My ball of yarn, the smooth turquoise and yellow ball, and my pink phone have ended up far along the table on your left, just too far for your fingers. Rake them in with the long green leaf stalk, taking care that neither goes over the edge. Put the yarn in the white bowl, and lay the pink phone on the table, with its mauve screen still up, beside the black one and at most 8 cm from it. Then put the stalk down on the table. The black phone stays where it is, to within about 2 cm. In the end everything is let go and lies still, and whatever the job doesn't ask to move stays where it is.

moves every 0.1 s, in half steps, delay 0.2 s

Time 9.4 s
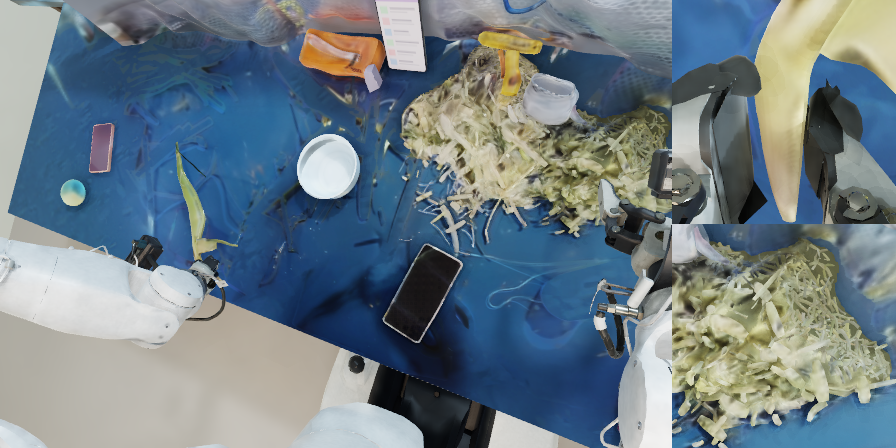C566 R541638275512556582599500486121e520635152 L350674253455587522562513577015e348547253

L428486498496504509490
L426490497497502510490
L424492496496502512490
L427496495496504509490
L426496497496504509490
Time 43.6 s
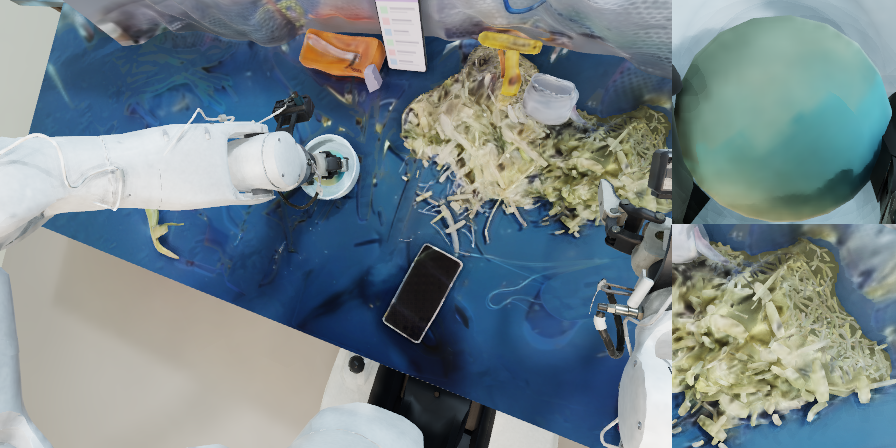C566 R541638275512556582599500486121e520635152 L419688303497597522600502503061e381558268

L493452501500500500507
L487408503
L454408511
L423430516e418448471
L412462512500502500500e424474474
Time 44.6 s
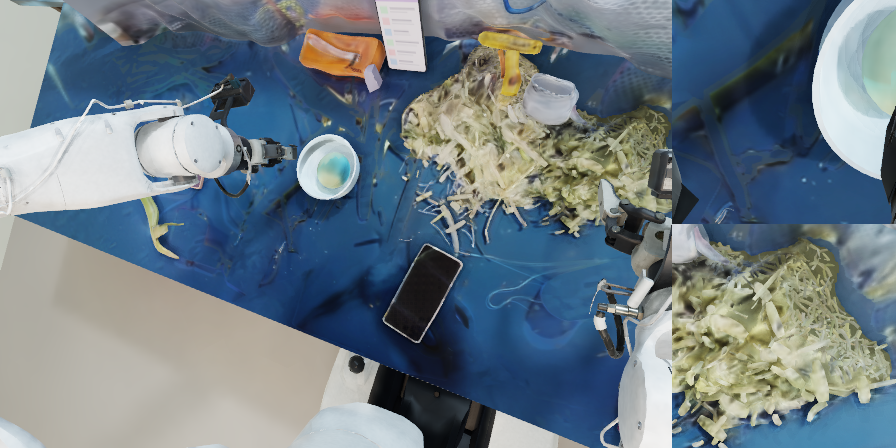C566 R541638275512556582599500486121e520635152 L394671307500597523600501497070e360545260

L425512512502504501500e456514481
L427516509499504497500
L425514508500504500500
L424514509499504502500
L427514509499504502500
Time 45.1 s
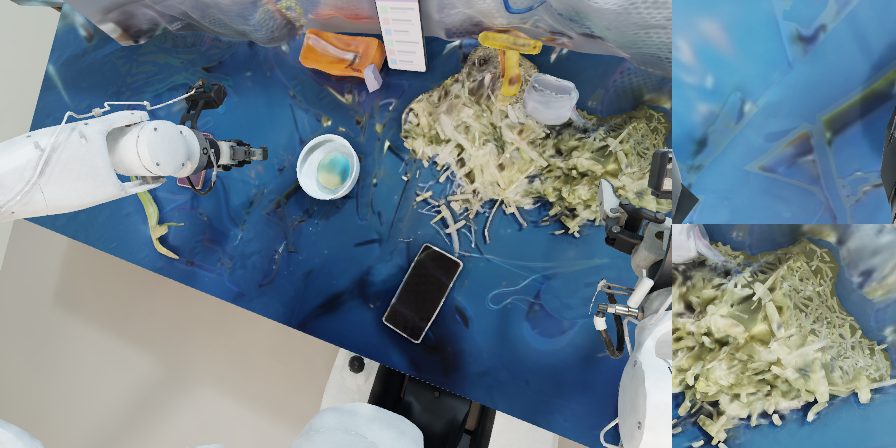C566 R541638275512556582599500486121e520635152 L377674311501597524600501491070e352547256

L423514511502504501500e469520482
L423516507500504500500e467522481
L425516508500504500500
L426514510500506500500
L423516507499504502500
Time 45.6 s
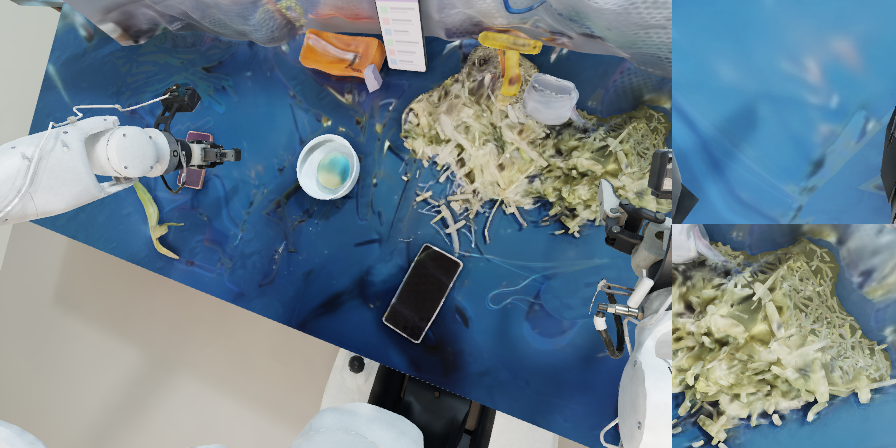C566 R541638275512556582599500486121e520635152 L361677314503597526599501486070e347551253

L420516508499504502500
L423516507499504502500e483528489
L420516508501504503500e483532489
L432514507500504500500
L454510504
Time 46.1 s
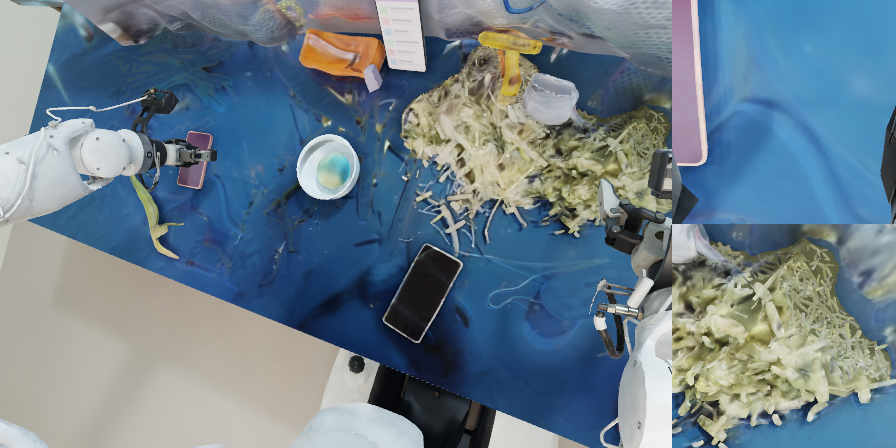C566 R541638275512556582599500486121e520635152 L341681317505596526598501480070e344556252

L461508503501502503500
L465508503
L463508502499502502500
L471506504
L479504503500502500500
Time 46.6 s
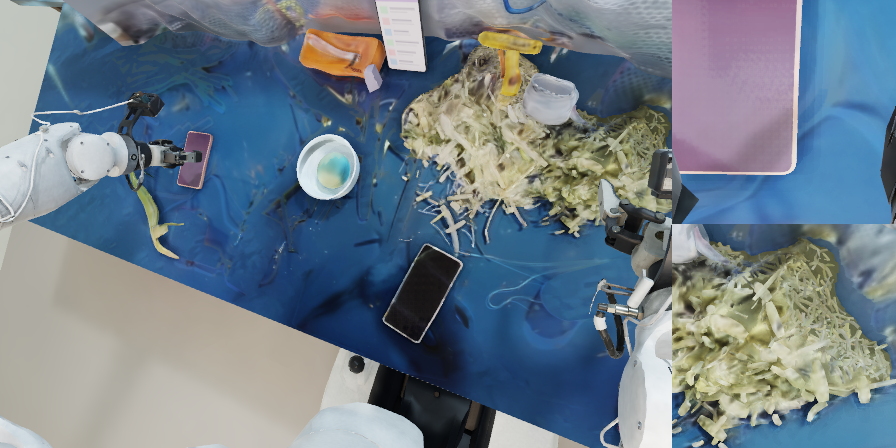C566 R541638275512556582599500486121e520635152 L332683319504596526597502478070e343561251

L482504500
L483504498
L487504500
L488504501
L488502501500502500500
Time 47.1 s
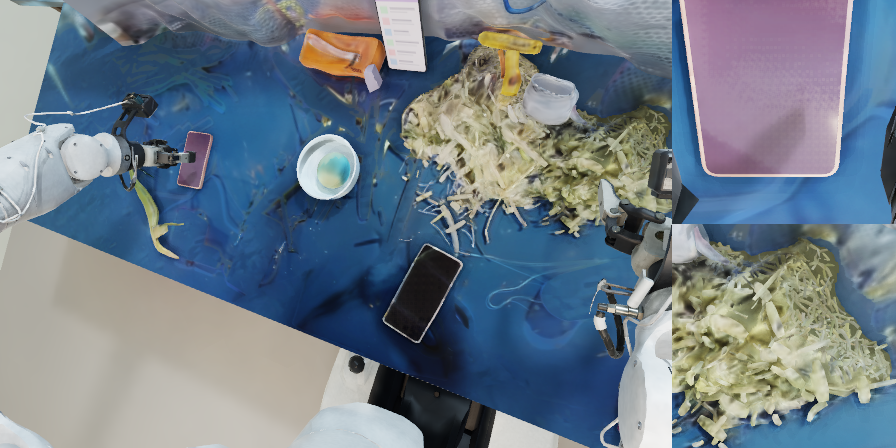C566 R541638275512556582599500486121e520635152 L328683320505596527597502477070e344564252

L487502500
L491502500
L496502498
hold
hold
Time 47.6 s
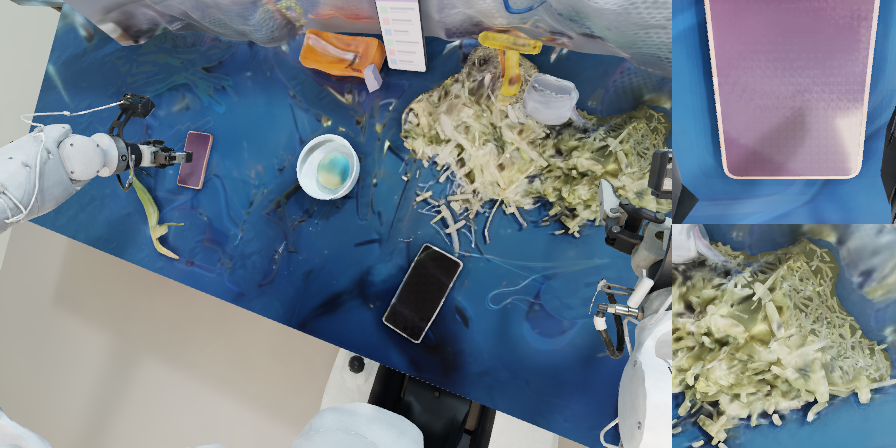C566 R541638275512556582599500486121e520635152 L326684320505596527597502476070e345566252

hold
L503522499498500499524
L504540500497500501524
L503544499499500502515
L501530498
L499524497
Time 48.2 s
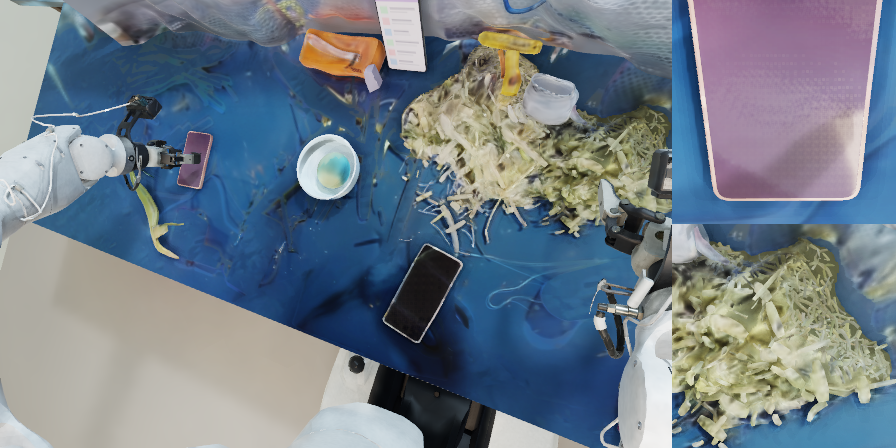C566 R541638275512556582599500486121e520635152 L327690320505596527597501476093e347571253

L500520500
L500520500
L498516499
L499514497
L500512500
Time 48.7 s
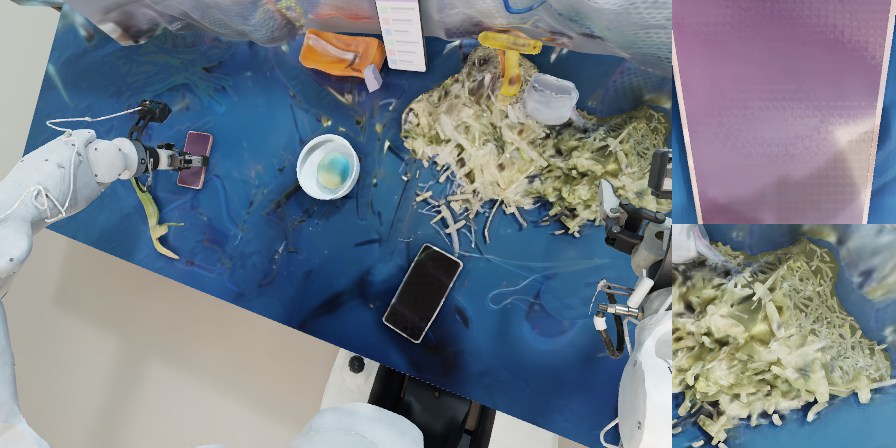C566 R541638275512556582599500486121e520635152 L327695320505596527597501476094e349577254

L500510500
L501510498
L499510497
L500506500
hold
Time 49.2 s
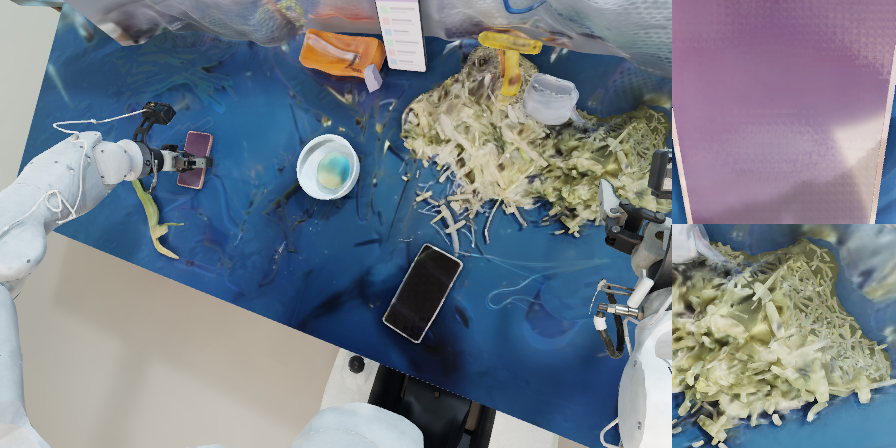C566 R541638275512556582599500486121e520635152 L328697320505596527597501476094e350580254

hold
hold
hold
L501500498500500500460
L500500500500500500460
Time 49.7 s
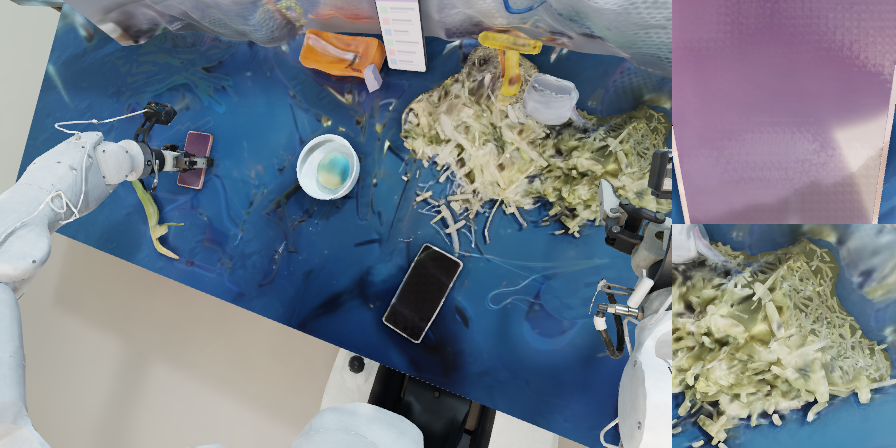C566 R541638275512556582599500486121e520635152 L327697320505596527597502476087e351580253

L501502498500500500460
L502502496498500499460
L504502497498500499460
L502502496500502500460
hold
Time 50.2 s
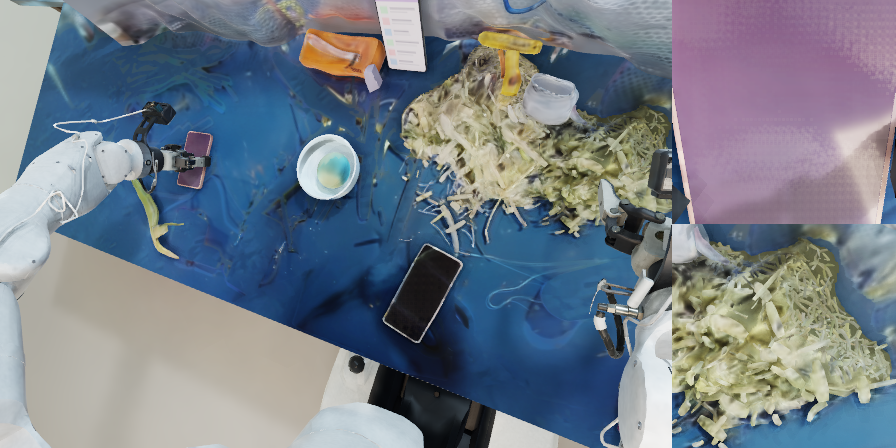C566 R541638275512556582599500486121e520635152 L327697321505596527597502476077e351580253

hold
hold
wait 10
L526468484
L550434471
L574416472
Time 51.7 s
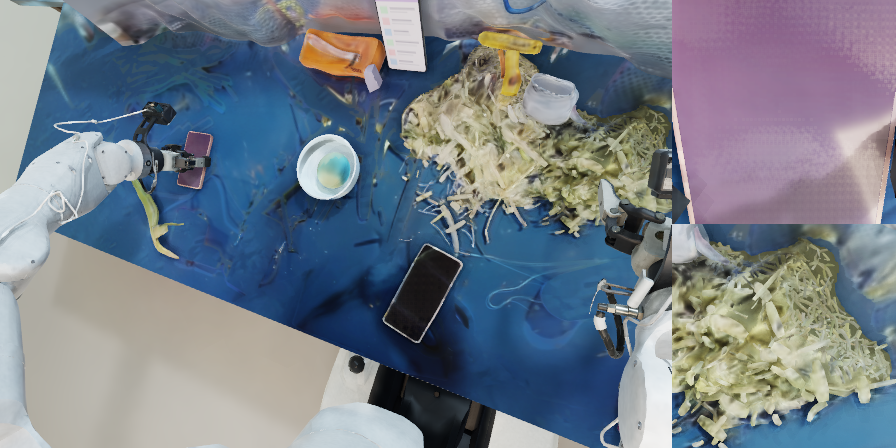C566 R541638275512556582599500486121e520635152 L328696318503597525597503475077e349575252

L587420469
L583434467
L570444470e453460450
L562458473e459480453
L565468476502500496490
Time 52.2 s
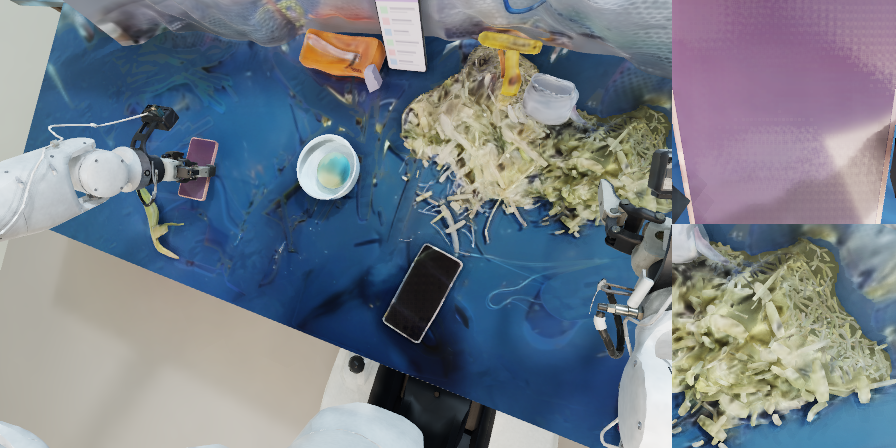C566 R541638275512556582599500486121e520635152 L347679307504597526597503475077e339553246

L566476475
L562486470501504498490
L562492466501506498490
L562494470503506499490e491506491
L562496468501506498490e494508495
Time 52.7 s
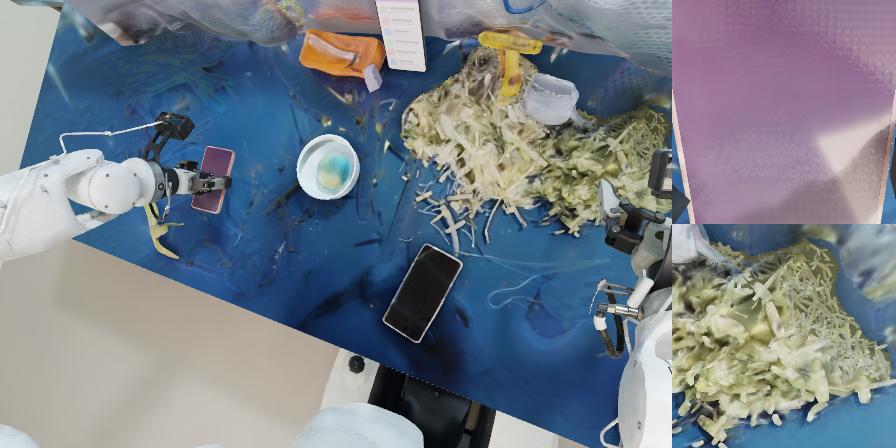C566 R541638275512556582599500486121e520635152 L364675299506596526596502471077e334551241

L563498467499504497490
L562500466500506500490
L563498467502506501490
L564498465500506500490
L564498465500506500490e508510511
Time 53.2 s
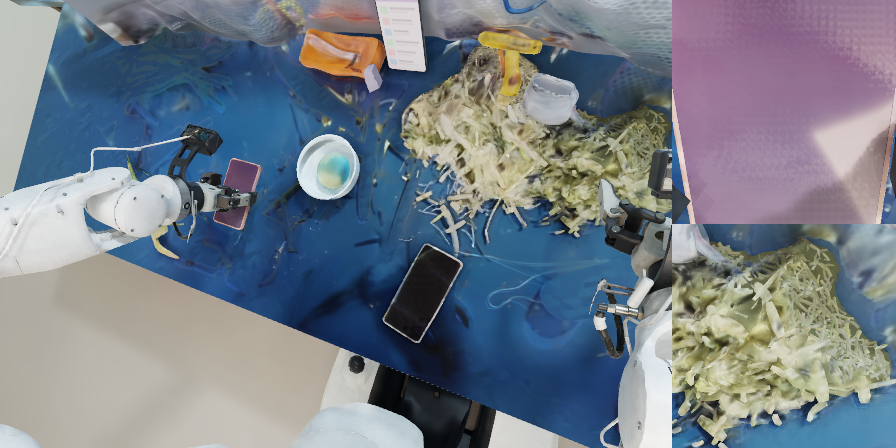C566 R541638275512556582599500486121e520635152 L378675290507596526594502467077e335551242

L563498467500506500490e509514513
L562500464499506497490
L562500466501506498490
L562500466500506500490
L564500465500506500490
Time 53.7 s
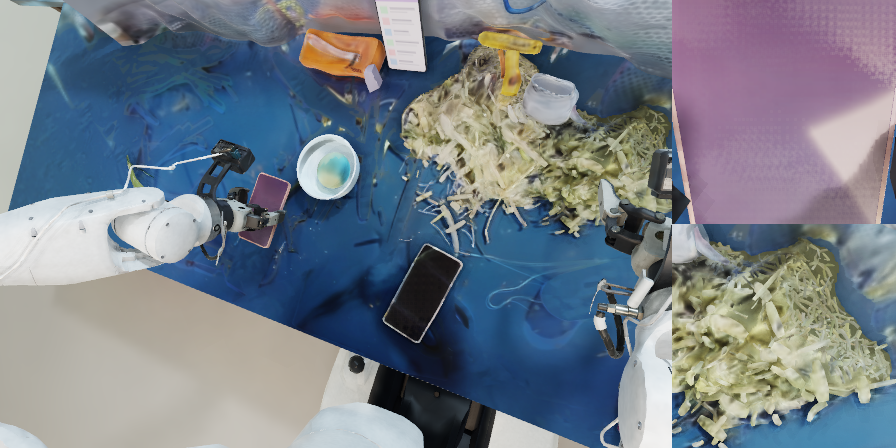C566 R541638275512556582599500486121e520635152 L396675280509596525592502462077e340553248

L563498467500506500490
L562498464500506500490
L563500467501506498490e529524523
L564500465500508500490e531528524
L562500466500506500490
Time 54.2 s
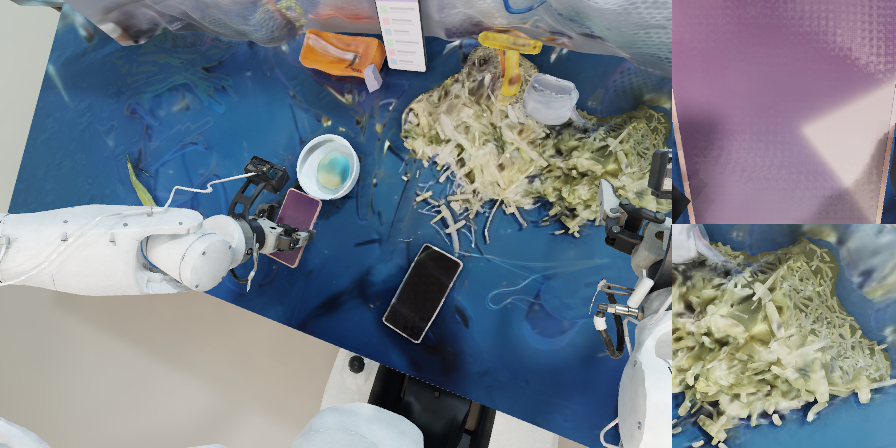C566 R541638275512556582599500486121e520635152 L411675272510596525590502457077e348557254

L564498465501506498490
L563500467500506500490
L564500465500506500490
L563500467501506498490
L561514467501506498490e562524524
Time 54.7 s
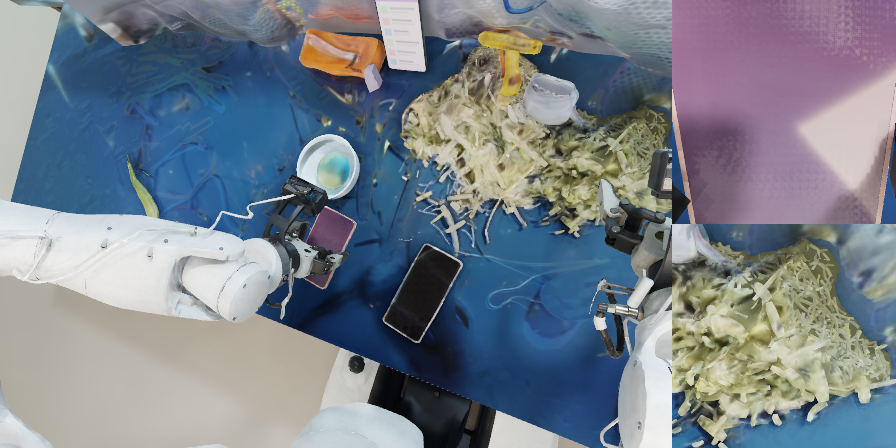C566 R541638275512556582599500486121e520635152 L429675261511596524588502452076e360565261

L557526470500506500490e571528524
L530548488
L509562500
L497546505
L497536505e529506505
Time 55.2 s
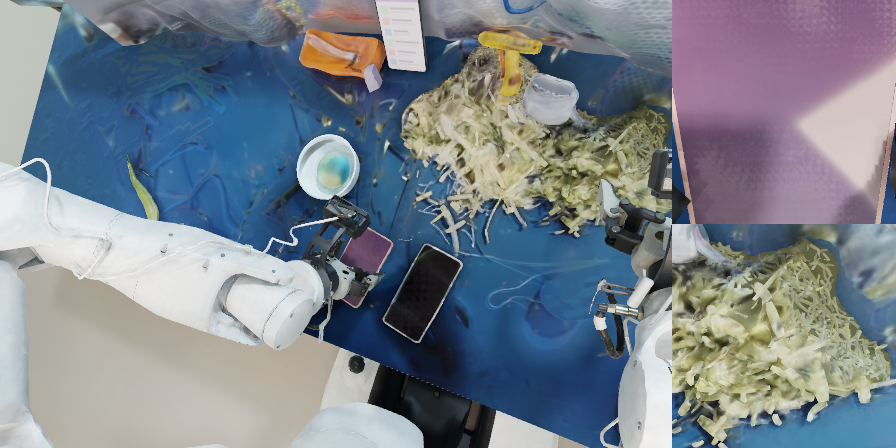C566 R541638275512556582599500486121e520635152 L438684255513596523586501448076e372572265

L499536506e532502507
L495534511
L495528511
L496520507
L498516508e524494505
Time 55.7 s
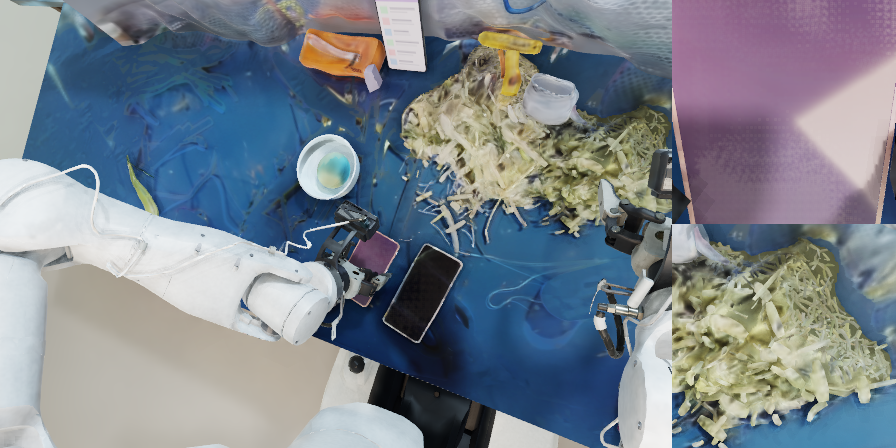C566 R541638275512556582599500486121e520635152 L438692255512597523586501449076e377575266

L498514508e528490507
L497510514
L498510513
L500510509
L497512505e521494503
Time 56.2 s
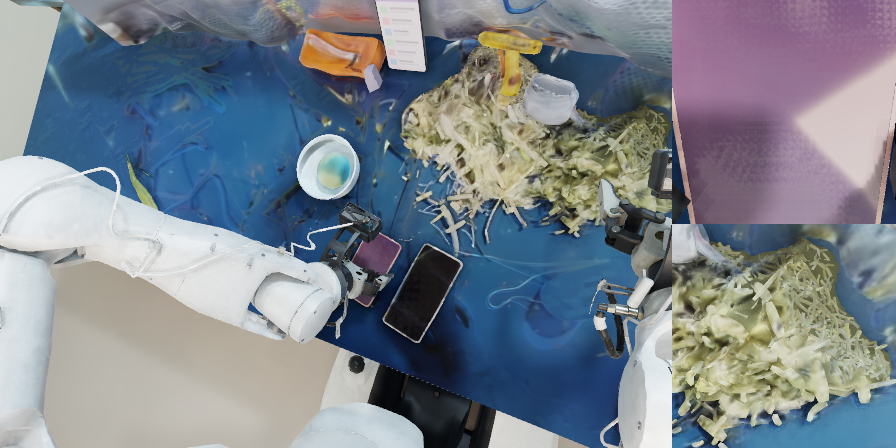C566 R541638275512556582599500486121e520635152 L438695255512597523586501449076e381575266

L498512508e524490505
L497504514
L497500514
L499498511
L499498511
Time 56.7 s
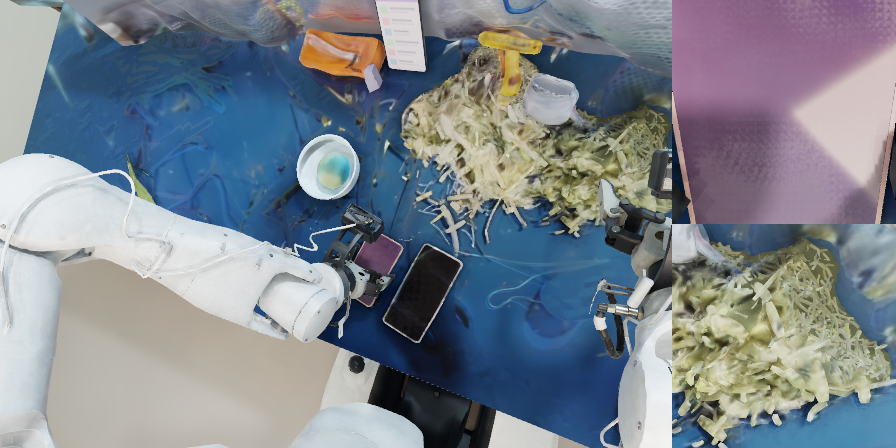C566 R541638275512556582599500486121e520635152 L438697255512597523586501448076e384575267

L499498511
L498500508
L497500505
hold
hold
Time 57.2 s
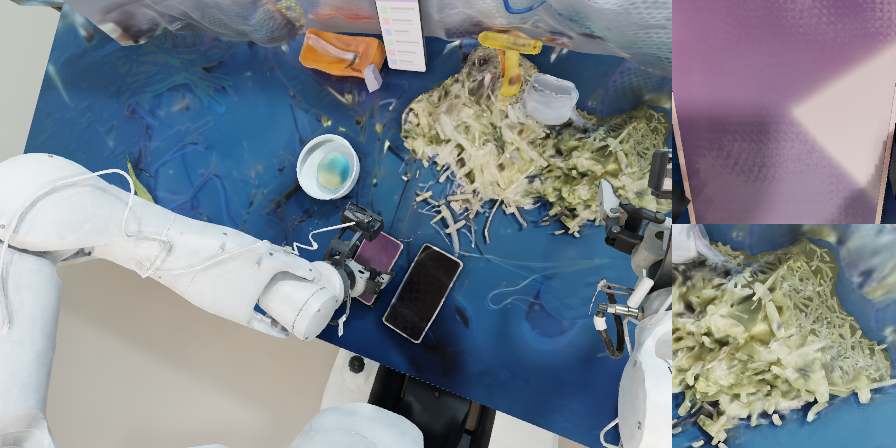C566 R541638275512556582599500486121e520635152 L438697256512596524586502449076e384575267

hold
hold
L500500500500500500516
L500498500500500500516
L495454506500500500514
L488410512e476418508
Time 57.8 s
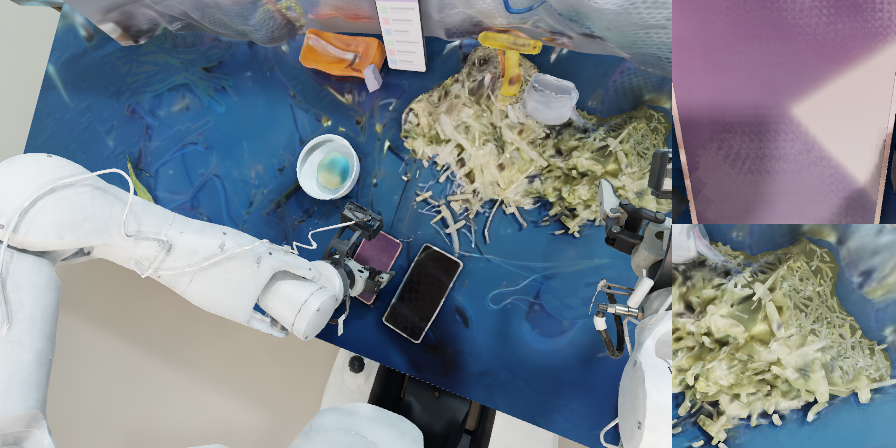C566 R541638275512556582599500486121e520635152 L437695256512596524586502449089e382569267

L472400535e463394502
L456408554
L468448538
L489482513
L498500495
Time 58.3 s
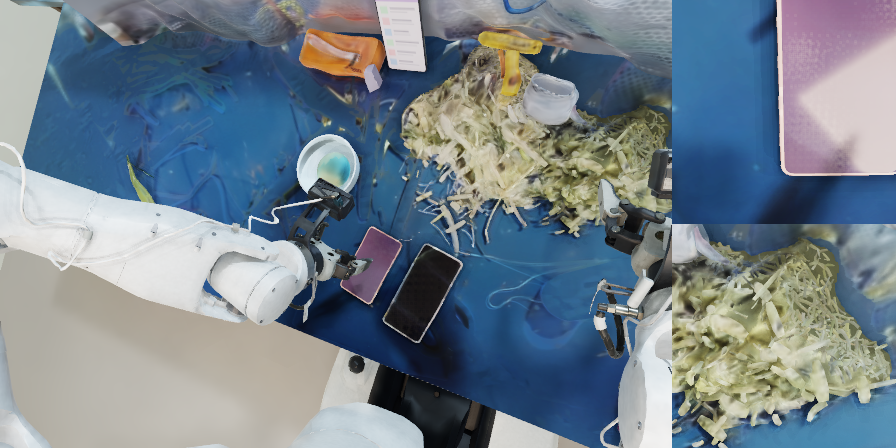C566 R541638275512556582599500486121e520635152 L431677265512596524586502449091e376555267

L498502495
L500500496
L500500496
L500502496
hold
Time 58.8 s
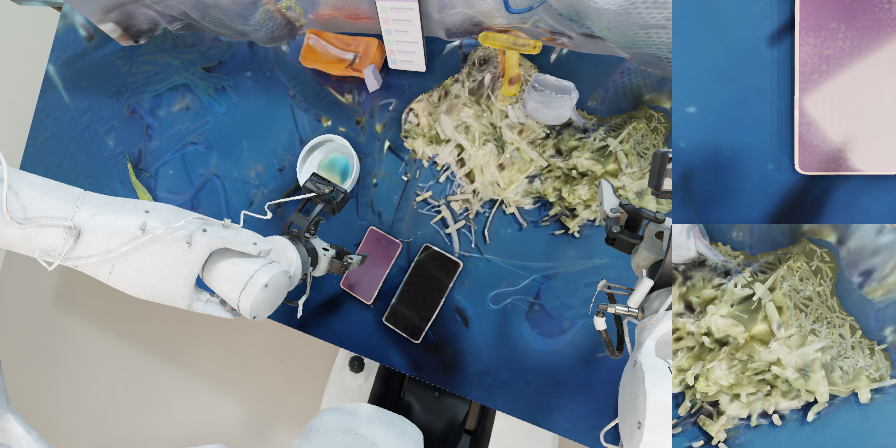C566 R541638275512556582599500486121e520635152 L431677264512596524586502449091e375554266

hold
hold
hold
hold
hold
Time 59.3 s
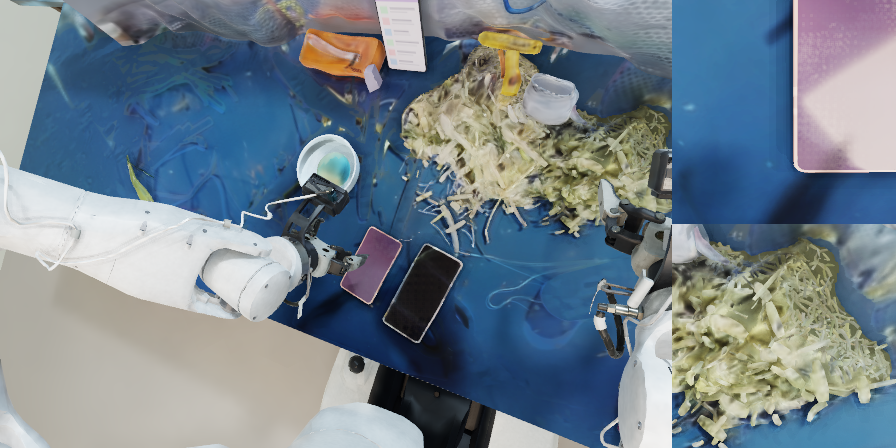C566 R541638275512556582599500486121e520635152 L431677264512596524586502449091e375554266

hold
hold
hold
hold
hold
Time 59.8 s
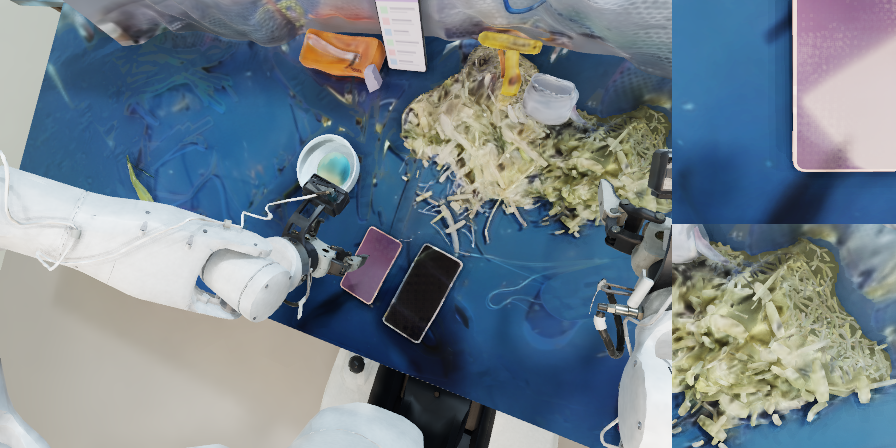C566 R541638275512556582599500486121e520635152 L431677264512596524586502449091e375554266

done
